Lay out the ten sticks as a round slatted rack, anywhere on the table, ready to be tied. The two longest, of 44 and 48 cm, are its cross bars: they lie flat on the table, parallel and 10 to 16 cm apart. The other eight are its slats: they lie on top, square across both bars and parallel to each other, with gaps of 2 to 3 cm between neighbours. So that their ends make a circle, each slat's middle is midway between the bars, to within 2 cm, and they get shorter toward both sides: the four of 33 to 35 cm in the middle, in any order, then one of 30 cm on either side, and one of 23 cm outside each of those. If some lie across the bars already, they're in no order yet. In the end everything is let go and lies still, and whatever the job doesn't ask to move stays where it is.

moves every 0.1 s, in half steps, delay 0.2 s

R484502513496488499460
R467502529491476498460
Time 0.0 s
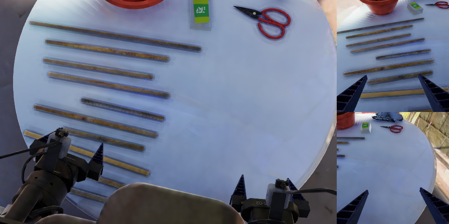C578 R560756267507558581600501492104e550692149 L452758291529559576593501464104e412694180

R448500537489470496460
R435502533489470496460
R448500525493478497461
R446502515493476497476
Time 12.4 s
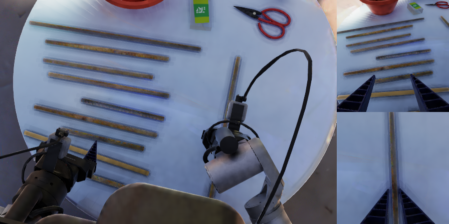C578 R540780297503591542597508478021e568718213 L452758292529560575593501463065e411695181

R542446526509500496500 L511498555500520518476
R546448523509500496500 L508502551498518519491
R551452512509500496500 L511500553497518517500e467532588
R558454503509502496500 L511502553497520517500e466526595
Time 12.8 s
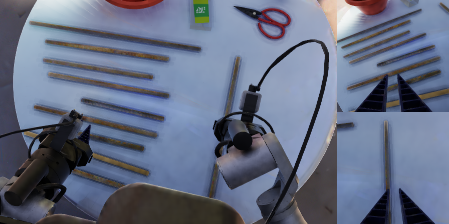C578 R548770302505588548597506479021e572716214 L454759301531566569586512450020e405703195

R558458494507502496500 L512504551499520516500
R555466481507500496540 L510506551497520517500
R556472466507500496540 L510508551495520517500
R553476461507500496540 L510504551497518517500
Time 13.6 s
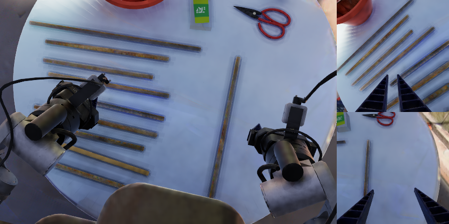C578 R569756294509581558598504479089e585709197 L458762321530577556563528428020e398710231

R534494434507500494500 L508512551496518519500
R531498432505500495500 L508510547495518517500
R527500431507500496500 L508510547497518517500
R527502429507500496500 L508514549498518519500
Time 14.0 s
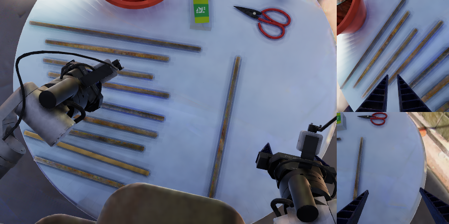C578 R576754282512577563598503479103e587701179 L460764331527582550549533419020e400709247

R522506428505502497500 L509514547495518517500
R524510436505502495500e462448424 L509516555496522519500
R523516440507500494500 L509520565495524524500
R517512462 L507512544497514515500
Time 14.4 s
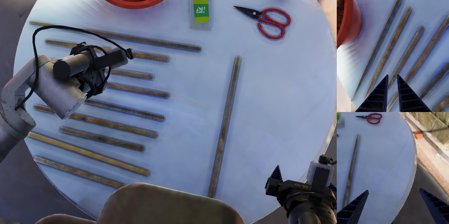C578 R580754269514573567598502479103e583690161 L462766341523586545532536413020e405706261

R509508482 L508514541497516515500
L508526549494522522500
L509516543497514515500
L504518532496512513500
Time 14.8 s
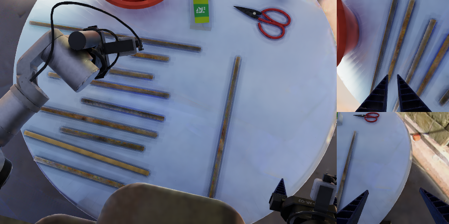C578 R583756263515571569598501478103e578684154 L463770351517590539513537408020e413702272

L504522530497514515500
L506518531498512513500
L505516524498510511500
L503510516497506507500
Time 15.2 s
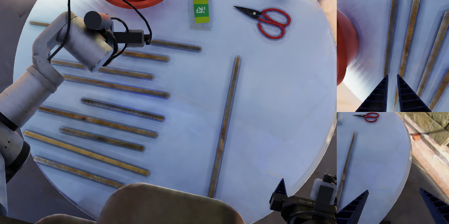C578 R583756263515571569598500478103e578684153 L465774358512593536500536407020e422699280

L502510512499506504500e512478520
L500512510499508506500e510476520
L494510509500506508500
L500508508499506506500
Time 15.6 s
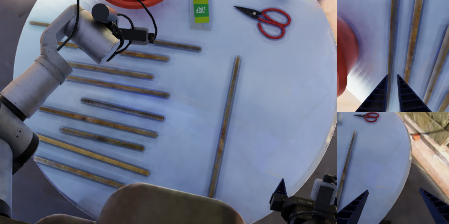C578 R583756263515571569598500479103e578684153 L466776362510594534493535406020e427696284

L503508505499506506500
L503508505499504504500
L502508508499506504500e517480515
L499506506e511478516
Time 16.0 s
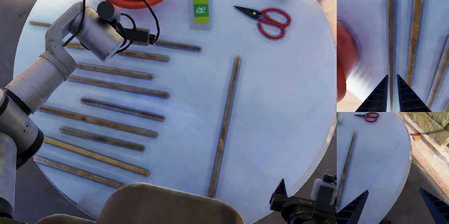C578 R583756263515571569598500479103e578684153 L466778363507594533487534407020e430694286

L493500507
hold
hold
hold
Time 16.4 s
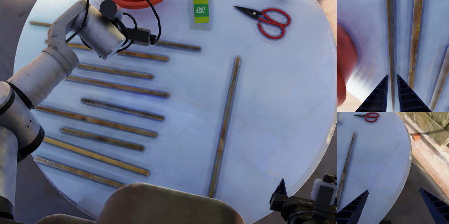C578 R583756263515571569598500479103e578684153 L466779364506594533485533407020e432691288

hold
L500504502
L501508504
L501512504
L501510504498502502500
L500508502e510488508
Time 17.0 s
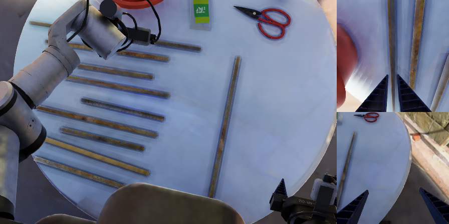C578 R583756263515571569598500479103e578684153 L466780365506594533485533407020e433691288

L502506502e506488509
L493508506
L497510505
L500508502
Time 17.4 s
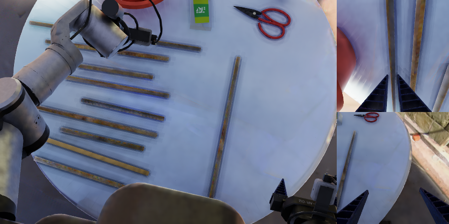C578 R583756263515571569598500479103e578684153 L466782365505595532484532407020e435690289

L500508502
L503510504
L503510504
L500506502e507490505
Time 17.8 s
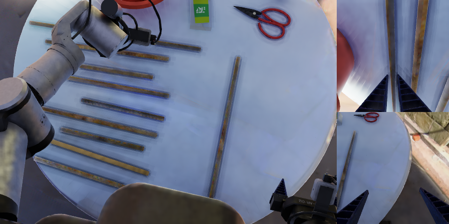C578 R583756263515571569598500479103e578684153 L466784366505595532483532407020e438690289

L500504502e503490505
L495504505
L498506502
L500504500
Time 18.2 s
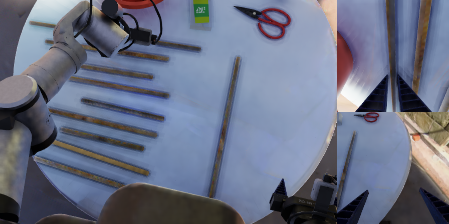C578 R583756263515571569598500479103e578684153 L466785366505595532484532407020e440689290

L500504500
L500506498
L500500500
hold
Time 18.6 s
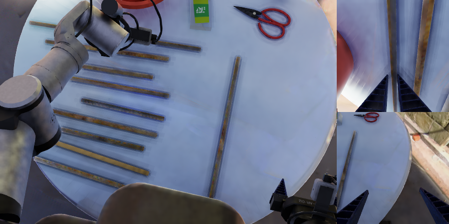C578 R583756263515571569598500479103e578684153 L466785367505594532483533407020e442688290

hold
hold
L502502500
L502502502
L500502500500500500481
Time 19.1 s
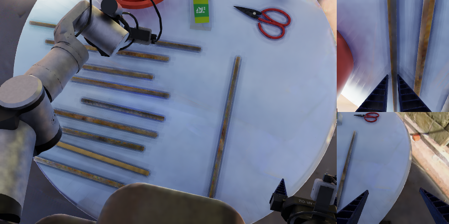C578 R583756263515571569598500479103e578684153 L466785367505595532483533407019e443688290

L500502500500500500481
L498502500500500500490
L498502500500500500490
L500502498500500500490
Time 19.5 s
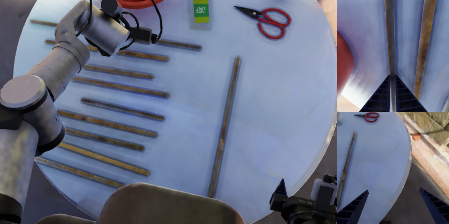C578 R583756263515571569598500479103e578684153 L466785367505595532483532407011e443688290

L500464498
L500426498
L505442505
L513482502
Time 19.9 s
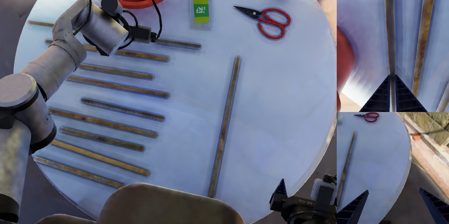C578 R583756263515571569598500479103e578684153 L465781367504595531485532406011e439687291

L502500500
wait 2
L511498484498494500490
L523500465496488501490
L537502450494484501490
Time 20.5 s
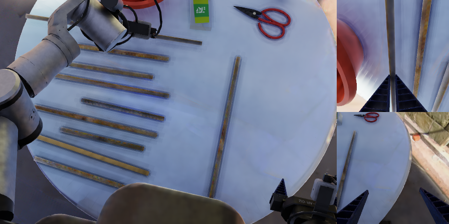C578 R583756263515571569598500479103e578684153 L466776367505595532485532406011e434685292

L539502441490478500490
L532500455492484500490
L530498457494482499490
L534498448492476500490
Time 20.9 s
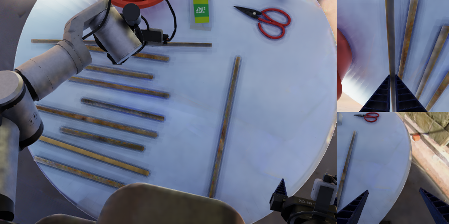C578 R583756263515571569598500479103e578684153 L472777356500596527498527404011e435686291

L536500456492484500490
L532498459492480500490
L535498450489472498490
L532498459493482497490
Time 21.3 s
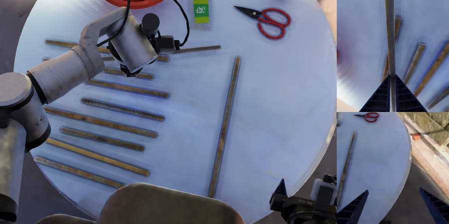C578 R583756263515571569598500479103e578684153 L478777347497598521513521403011e438687291

L531498459493482495490
L536500446489474496490
L534502454491480496490
L532500457493480495490
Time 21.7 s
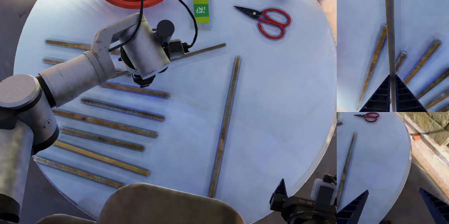C578 R583756263515571569598500479103e578684153 L485777337495599514530515406011e442688290

L532502447491472496490
L532502457491482496490
L529502460491480496490
L531502451491468494490
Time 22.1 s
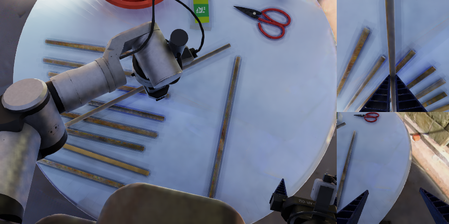C578 R583756263515571569598500479103e578684153 L491777327496600507546508411011e445690289

L539504441488468490490
L536504446488468490490
L533504452490466490490
L530504455492466489490
